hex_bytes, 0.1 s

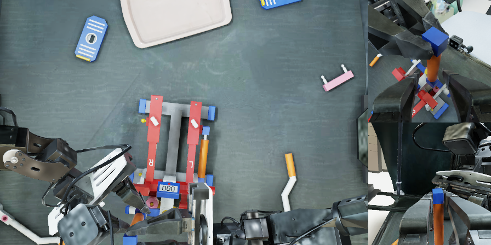R -62 582 -145, -98 -20 -1, 2 -14 99, 12. L -66 643 -127, 62 57 -55, -72 14 -68, 32. Camera 871, 2 100 3, 100 -2 0

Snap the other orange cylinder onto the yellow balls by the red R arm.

800800800800800800FF58037FE7FB809808801F80
